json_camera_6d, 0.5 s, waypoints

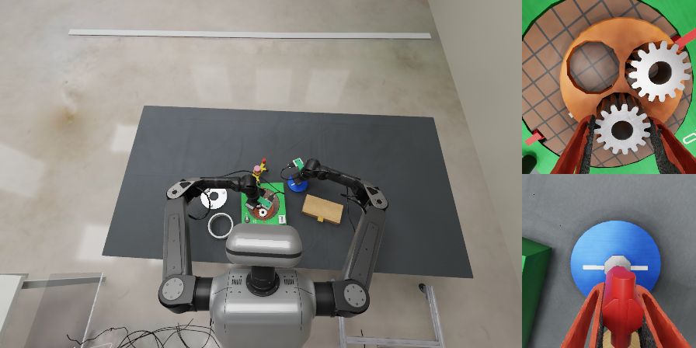R 201 28 1223, -5 20 98, 92 -36 12, 22. L -17 144 1175, 16 44 88, -53 79 -30, 42. Camera 1225, 0 -37 -93
{"right": {"position": [0.201, 0.028, 1.223], "rotation": [-0.379, -0.911, 0.162, 0.924, -0.363, 0.121], "gripper": 0.022}, "left": {"position": [-0.017, 0.144, 1.175], "rotation": [0.830, 0.425, -0.361, -0.535, 0.789, -0.302], "gripper": 0.042}}

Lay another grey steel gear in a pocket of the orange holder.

{"right": {"position": [0.201, 0.028, 1.223], "rotation": [-0.379, -0.911, 0.163, 0.924, -0.363, 0.122], "gripper": 0.001}, "left": {"position": [-0.017, 0.145, 1.179], "rotation": [0.828, 0.428, -0.362, -0.538, 0.788, -0.300], "gripper": 0.057}}
